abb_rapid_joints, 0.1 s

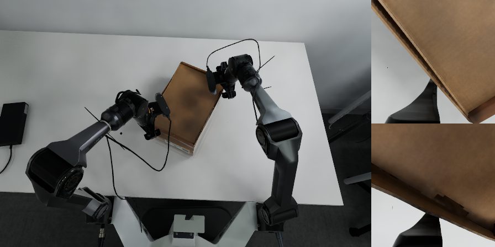R joints 19 121 -109 1 63 -86, 482 -136 103, 28 8 -96, 93 23 29, 80. L joints -33 89 -65 2 59 33, 284 141 113, 13 -7 -99, -89 -45 -9, 82. Camera -48 8 882, 41 0 -91, 4 -100 2
T_ROB_R: MoveAbsJ [19.3,121.2,-109.1,1.2,62.9,-85.5], vmax, fine, tool0;
T_ROB_R: g_MoveTo 79.7;
T_ROB_L: MoveAbsJ [-32.9,88.9,-65.1,1.6,58.7,33.2], vmax, fine, tool0;
T_ROB_L: g_MoveTo 82.5;

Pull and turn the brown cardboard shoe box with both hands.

T_ROB_R: MoveAbsJ [21.3,123.0,-111.0,2.5,62.5,-91.5], vmax, fine, tool0;
T_ROB_R: g_MoveTo 79.9;
T_ROB_L: MoveAbsJ [-39.6,86.7,-61.8,1.1,58.4,20.1], vmax, fine, tool0;
T_ROB_L: g_MoveTo 81.9;
